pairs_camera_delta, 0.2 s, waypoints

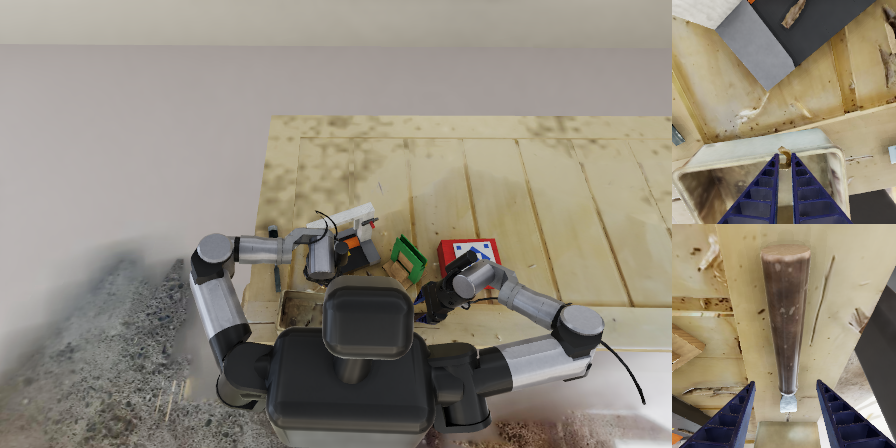R 262 282 1225, -32 50 81, 5 86 -51, 54. L -37 195 1236, 2 39 92, 96 26 -13, 12. Camera 1269, -2 -51 -86

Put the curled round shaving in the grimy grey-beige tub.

R: position x=+0 y=+0 z=+0 grip=+1 | L: position x=-45 y=+37 z=-25 rotation rx=-10.7 ry=-0.4 rz=+4.4 grip=-12
